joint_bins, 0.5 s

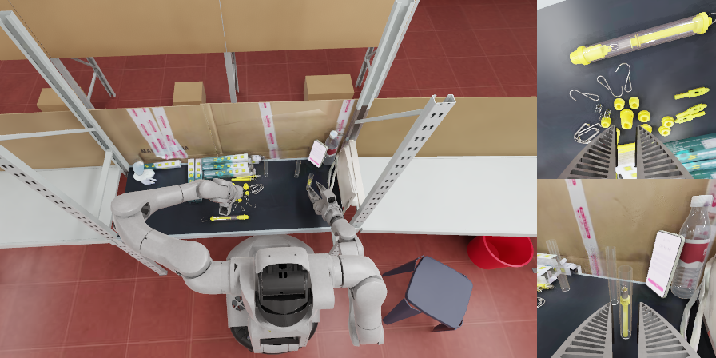R joints -107 -9 6 -132 4 -30 15, 485 -201 103, 87 23 -42, 26 -97 0, 33. L joints -16 64 116 -125 61 -22 -50, 483 162 72, 41 -11 -91, 26 97 0, 25. Camera -173 45 1453, 46 -2 -89, -5 -100 0

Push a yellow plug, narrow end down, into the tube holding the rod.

128 128 128 128 128 128 128 74 130 125 128 132 130 129 130 57
